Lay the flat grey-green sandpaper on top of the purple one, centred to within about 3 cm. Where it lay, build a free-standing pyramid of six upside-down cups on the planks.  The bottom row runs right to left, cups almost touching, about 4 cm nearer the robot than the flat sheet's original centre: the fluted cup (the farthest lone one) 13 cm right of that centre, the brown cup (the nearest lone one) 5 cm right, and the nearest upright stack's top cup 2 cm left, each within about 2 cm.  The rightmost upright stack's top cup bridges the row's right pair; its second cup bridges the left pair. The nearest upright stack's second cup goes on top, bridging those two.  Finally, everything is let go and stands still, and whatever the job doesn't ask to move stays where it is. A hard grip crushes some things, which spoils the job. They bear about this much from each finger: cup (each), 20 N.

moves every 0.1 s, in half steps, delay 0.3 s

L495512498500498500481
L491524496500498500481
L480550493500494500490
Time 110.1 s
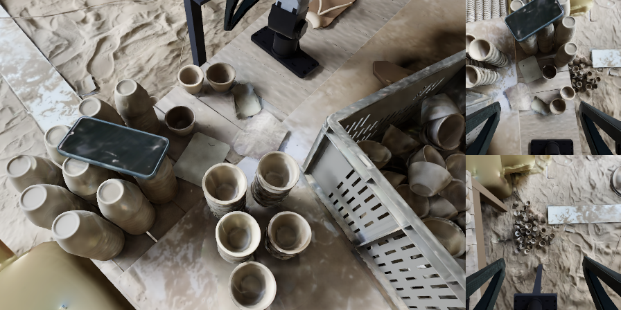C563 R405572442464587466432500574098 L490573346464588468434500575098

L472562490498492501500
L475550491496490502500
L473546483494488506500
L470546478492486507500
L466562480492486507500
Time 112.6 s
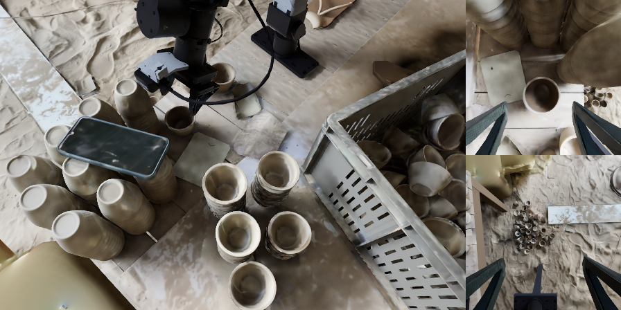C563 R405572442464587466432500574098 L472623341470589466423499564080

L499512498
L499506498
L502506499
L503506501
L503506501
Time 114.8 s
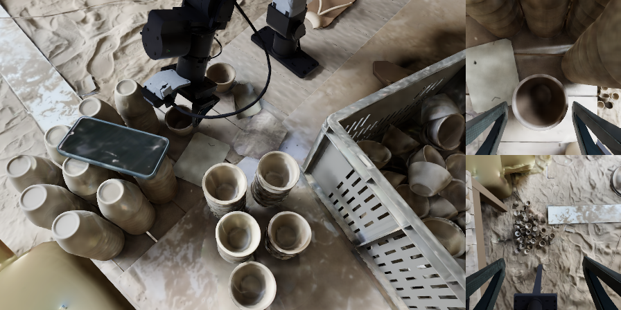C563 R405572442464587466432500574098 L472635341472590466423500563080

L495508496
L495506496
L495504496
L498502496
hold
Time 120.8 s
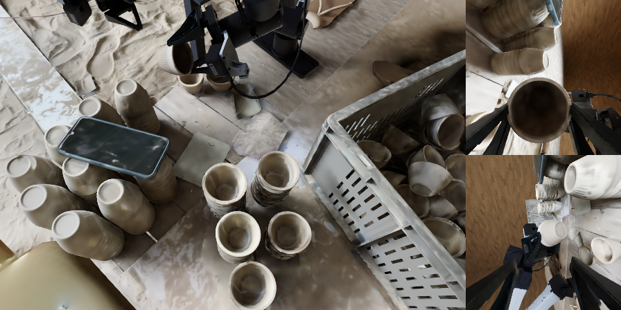C563 R455594370566519427489598516069 L474605355408533478464407509068

R520482478481492490500 L500444513500498534500
R518488483486492492500 L500446512499498532500
R515490490487492493500 L500446512498498530500
R511490494489494497500 L501446511498498530500
R511492496490494499500 L501444511497498531500
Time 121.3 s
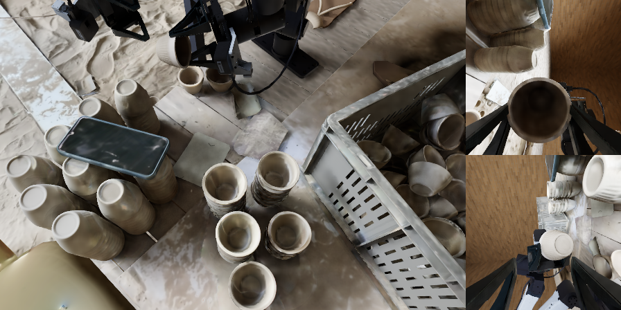C563 R458593364569506428499600508069 L474601356405521475479402500068

R511496499493496499500 L501448511496498527500
R509500500496496500500 L500452509495498523500
R506504499 L501456506492498518500
R506504499 L500462504490500515500
R506504499 L502468504490500510500
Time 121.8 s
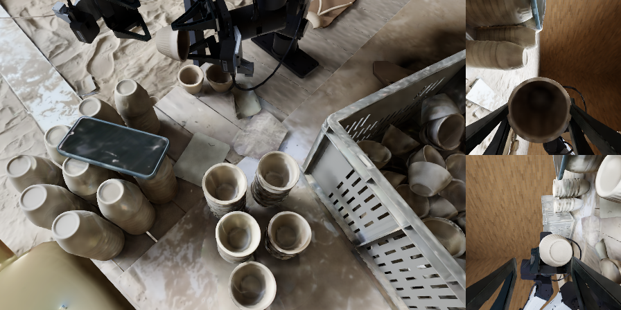C563 R459591363570501429502600504069 L475597358404509473492401493068

R504502500 L501472506489502508500
L501474506488502507500
L500478504489502506500
L500486504493502504500
L499494503
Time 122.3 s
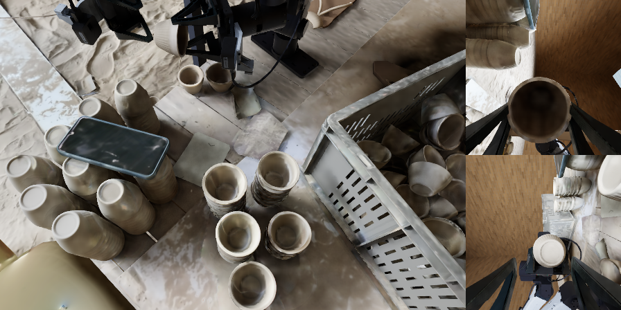C563 R460592363571501430502600503069 L475595358404505472497400493068

hold
hold
hold
hold
R505502497500500500495
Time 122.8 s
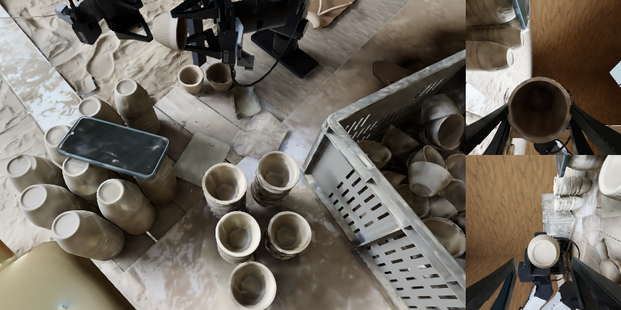C563 R460591363571501430501600502069 L475592358404501472500400498068

R512502493500500500495
R526500488
R533498485
R524498485
R517496486
R510496485498506501500
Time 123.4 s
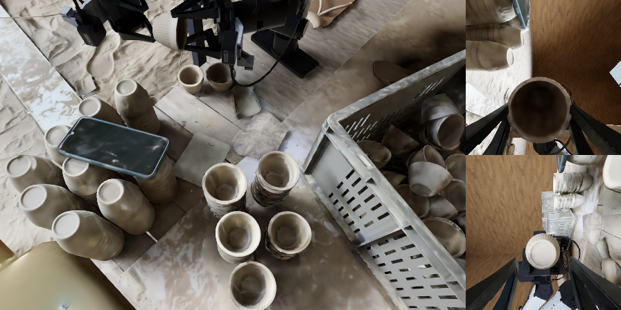C563 R463592362573501432501600503065 L475592358404501472500400498068

R511496487498506501500
R513496486
R509496488498506501500
R508496489498506501500
R508496489
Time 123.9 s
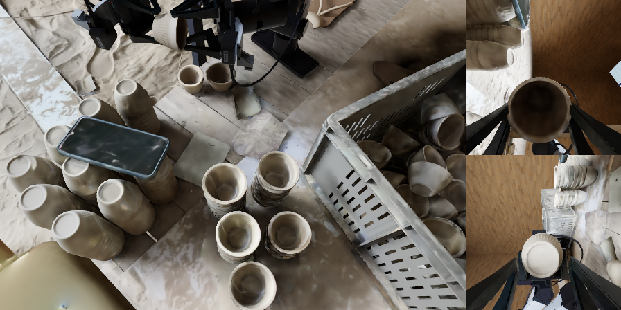C563 R469592361574501432501600503065 L475592358404501472500400498068

R506496490
R502496492
R499496494
R497496495498504501495
R497496495498504501495
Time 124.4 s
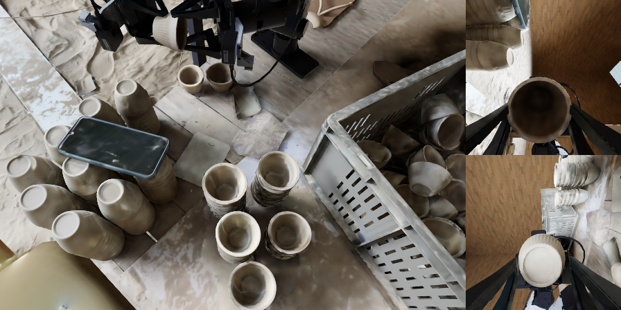C563 R471592360573501432501600503065 L475592358404501472500400498068

R497496495
R497496495
R498496496
R498496496
R499496498498502501495
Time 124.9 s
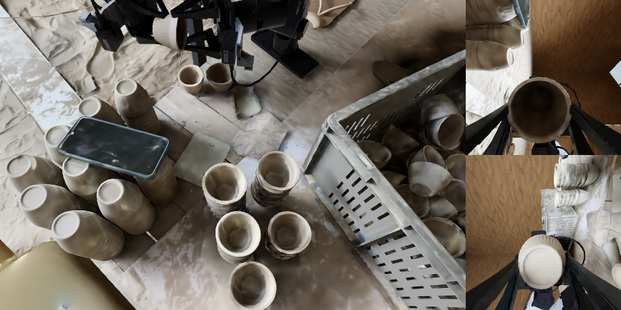C563 R471592359573501431501600503061 L475592358404501472499400498068

R500498500498500501495
R500496500498500501495
hold
hold
hold
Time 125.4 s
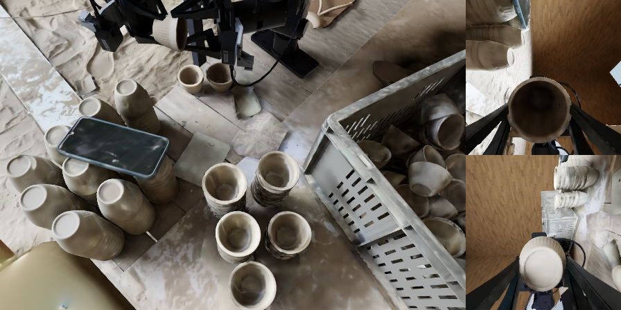C563 R471592359572501430501600503056 L475592358404501472499400497068

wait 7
R501498502500500500495
R500498500500500500495
R501498502500500500495
R500498500500500500507
hold
hold
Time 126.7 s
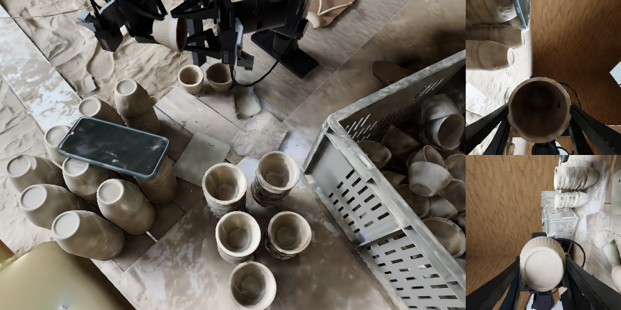C563 R471592359572501430501600503054 L475592358404501472499400497068

hold
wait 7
L500498500500500500516
L500498500500500500516
L500500500500500500510
hold
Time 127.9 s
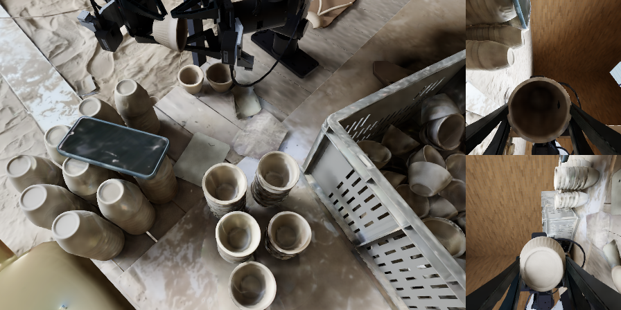C563 R471592359572501430501600503054 L475592358404501472499400497070

hold
R500496500
R496496502 L510500497
R495496503 L519500497
R490500503499500503500 L532502492498500496515
R483502502499500507500 L543506488498502492515
R484510500503502519500 L545518482497506481508
